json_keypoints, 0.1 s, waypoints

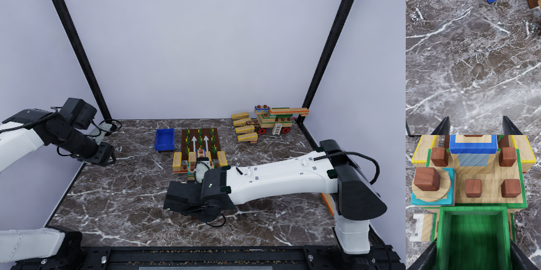R 177 11 141, 78 7 -63, 5 -100 -4, 52. L 240 332 200, 39 -10 -91, -26 -96 0, 51. Camera -179 3 660, 76 1 -65, 0 -100 -1
{"right": {"points": [84.2, 3.4, 216.1, 175.4, 47.1, 142.3, 179.3, -24.5, 139.5]}, "left": {"points": [193.0, 344.7, 310.0, 231.0, 297.9, 200.3, 249.8, 366.5, 200.6]}}

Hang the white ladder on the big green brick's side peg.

{"right": {"points": [82.3, 0.6, 192.7, 168.5, 21.8, 110.5, 170.6, -9.2, 110.6]}, "left": {"points": [193.3, 344.3, 310.2, 231.0, 297.5, 200.3, 249.8, 366.9, 200.7]}}
